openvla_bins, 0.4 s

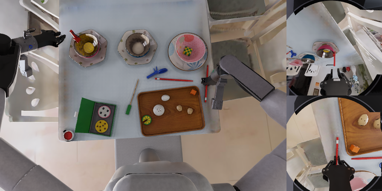R 313 -56 1019, -1 16 99, -99 -11 1, 6. L -354 -257 886, 44 -43 79, -80 -59 12, 20. Camera 1012, 0 -15 -99

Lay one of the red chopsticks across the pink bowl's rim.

118 99 72 128 131 141 0 128 128 128 128 128 128 74
